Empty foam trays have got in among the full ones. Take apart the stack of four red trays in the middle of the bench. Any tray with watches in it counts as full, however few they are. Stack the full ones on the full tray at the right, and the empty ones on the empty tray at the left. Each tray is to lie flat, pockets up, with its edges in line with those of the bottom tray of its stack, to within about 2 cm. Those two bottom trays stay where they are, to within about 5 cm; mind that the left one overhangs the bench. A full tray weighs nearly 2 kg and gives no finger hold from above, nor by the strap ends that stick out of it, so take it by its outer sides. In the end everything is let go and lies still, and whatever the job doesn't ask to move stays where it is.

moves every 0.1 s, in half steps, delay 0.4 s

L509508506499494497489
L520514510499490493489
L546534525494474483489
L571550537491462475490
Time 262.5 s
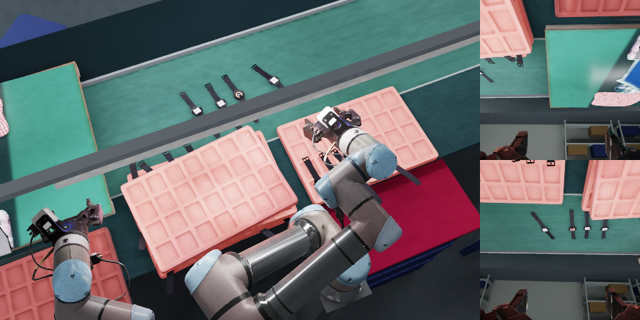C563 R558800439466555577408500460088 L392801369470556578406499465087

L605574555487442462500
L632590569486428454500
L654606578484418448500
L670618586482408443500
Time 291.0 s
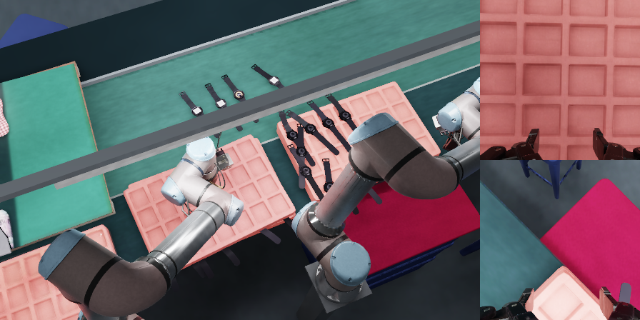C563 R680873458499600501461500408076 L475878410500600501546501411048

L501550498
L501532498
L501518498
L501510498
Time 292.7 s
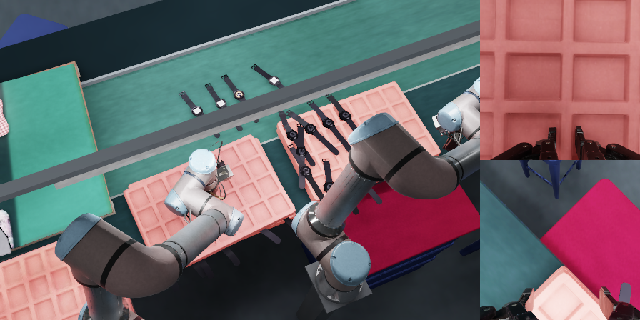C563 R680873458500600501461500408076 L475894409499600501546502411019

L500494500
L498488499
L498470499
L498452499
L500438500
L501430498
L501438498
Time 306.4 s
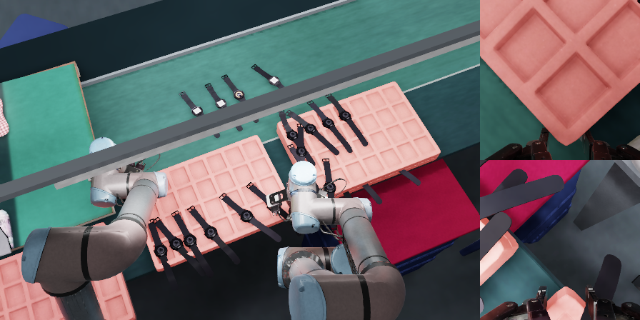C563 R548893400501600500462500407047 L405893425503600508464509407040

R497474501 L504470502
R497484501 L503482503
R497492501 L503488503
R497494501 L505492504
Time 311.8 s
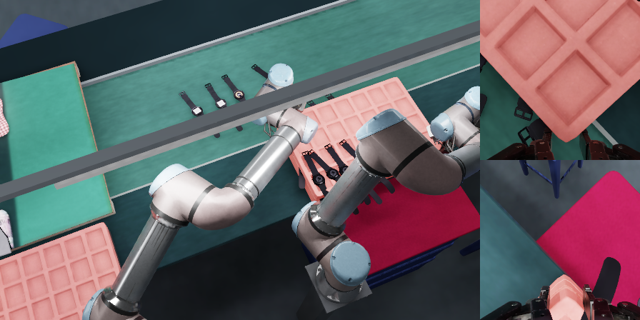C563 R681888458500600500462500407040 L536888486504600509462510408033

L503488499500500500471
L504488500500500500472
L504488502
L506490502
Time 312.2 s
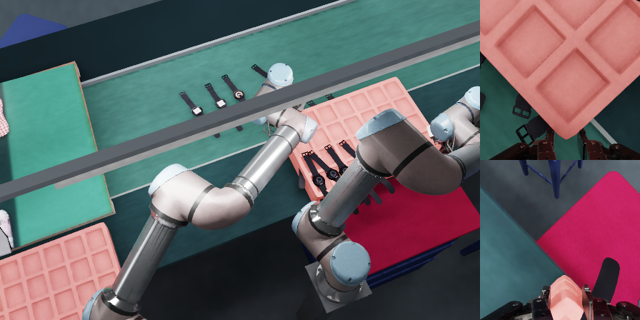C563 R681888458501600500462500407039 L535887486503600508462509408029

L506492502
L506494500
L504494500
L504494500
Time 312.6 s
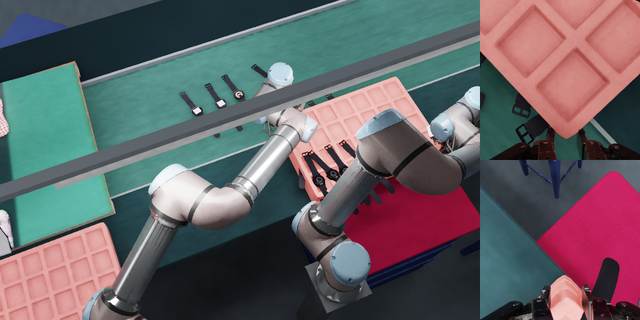C563 R681888458501600500462500407039 L535886486503600508462508408028

R497498501500500500537 L504494500503500499540
R497498501500500500538 L504494500503500499540
R497498501500500500538 L506494500503500499540
R498498499500500500538 L506490500503500499540
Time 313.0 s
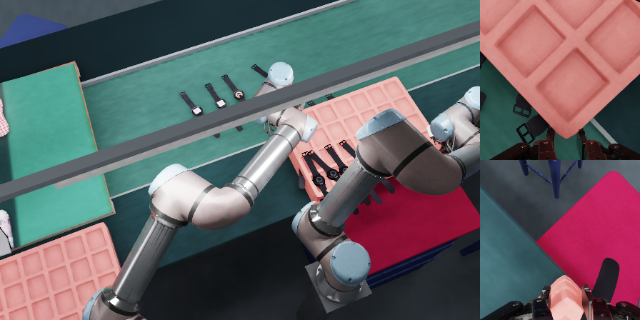C563 R681888458501600500462500407039 L535886486503600508462508408027

R498486499500500500536 L504478500501500498540
R501472498500500500520 L500470500500500500527
R501430498500500500505 L500430500500500500511
R503394499 L500392500500500500509
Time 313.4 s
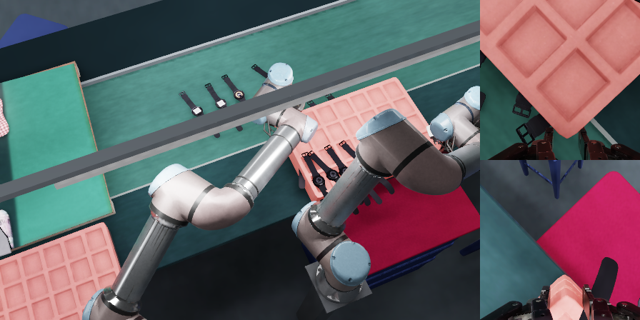C563 R681888458501600500462500407048 L535886486503600509462509408040

R503362499 L499362502500500500506
R501344498 L500344500
R501362498 L500362500
R501384498 L500386500
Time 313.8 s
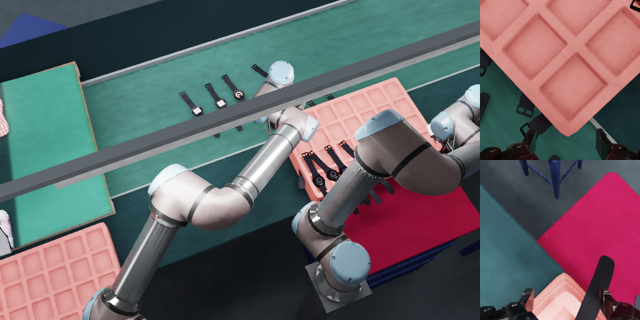C563 R681884458501600499462500407076 L536883486503600509462509408072

R501422498 L500422500
R501452498 L500456500
R501474498 L498482499
R501486498 L498494499
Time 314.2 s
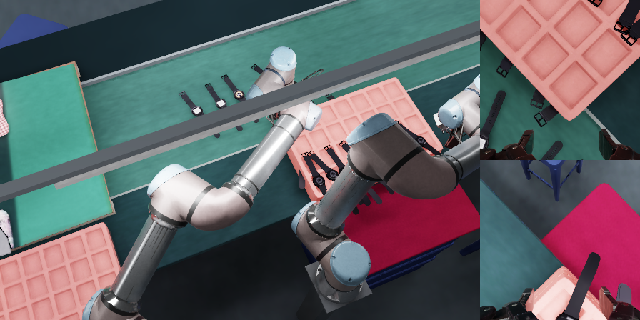C563 R681866458501600499462500407076 L536864486503600509462510408076

R501494498
R502498501
hold
R500504500
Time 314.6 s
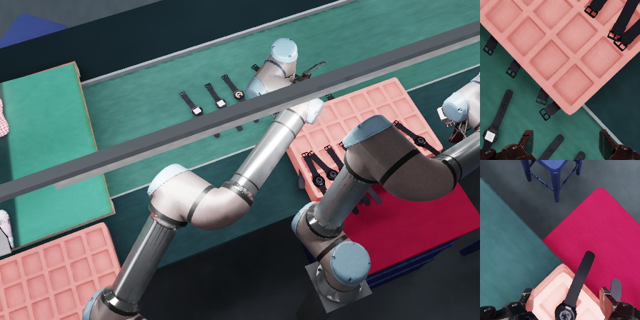C563 R681860458501600499462500407076 L536858486503600509462510408076

R500504500
R500506500
R500506500
R500506500
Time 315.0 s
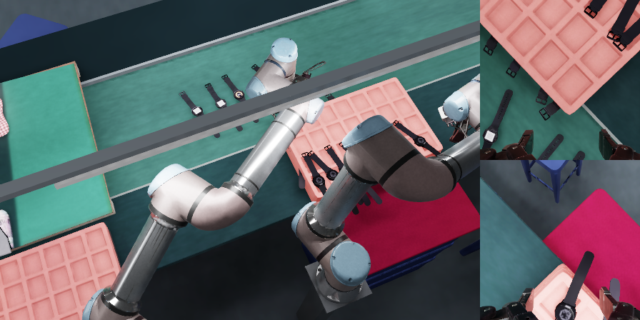C563 R681859458501600500462500407076 L536858486503600509462509408076

R498504499
hold
hold
hold
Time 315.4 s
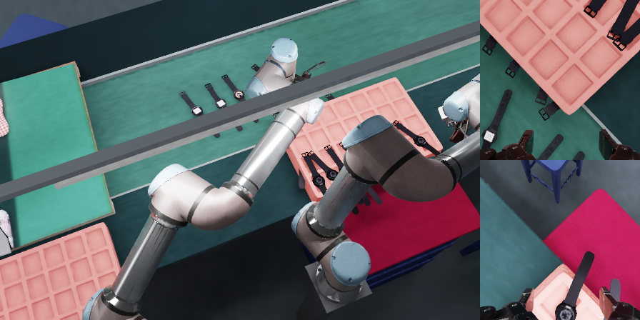C563 R681860458501600500462500407076 L536858486503600509462509408076

hold
hold
hold
hold
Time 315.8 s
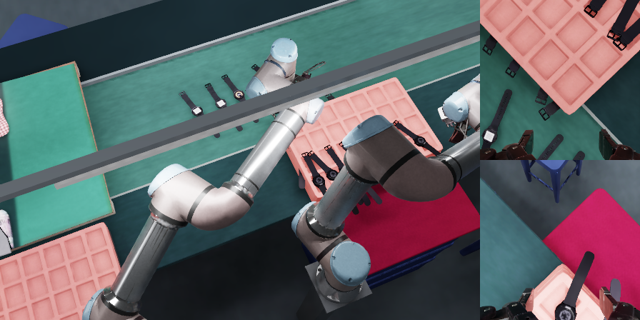C563 R681860458501600500462500407076 L536858486503600509462509408076

hold
hold
hold
hold
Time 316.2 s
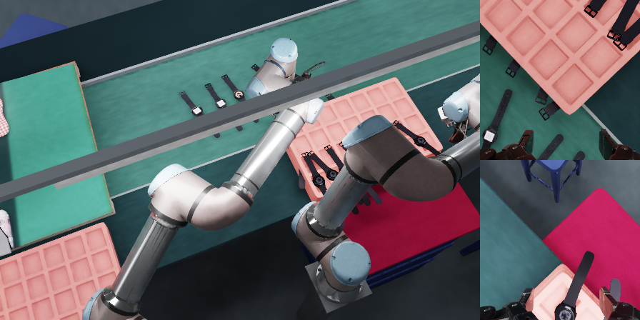C563 R681860458501600499462500407076 L536858486503600509462509408076

hold
hold
hold
hold
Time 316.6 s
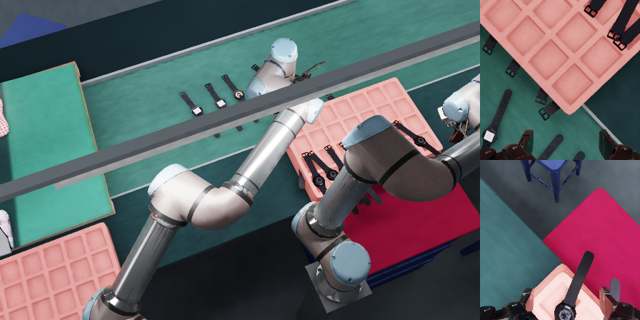C563 R681860458501600499462500407076 L536858486503600509462509408076

done
